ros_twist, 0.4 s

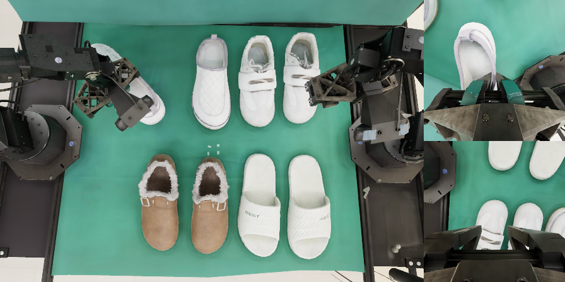R 61 -243 207, 1 1 -100, -18 98 1, 37. L 104 251 103, 6 11 -99, -72 69 3, 9. Camera -149 10 767, 21 0 -98, 1 -100 0

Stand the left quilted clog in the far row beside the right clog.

right_twist: {linear: {x: 0.000, y: 0.000, z: 0.000}, angular: {x: 0.00, y: 0.00, z: 0.00}}
right_gripper: {position: 0.037}
left_twist: {linear: {x: 0.001, y: 0.000, z: 0.000}, angular: {x: 0.00, y: 0.00, z: 0.00}}
left_gripper: {position: 0.000}
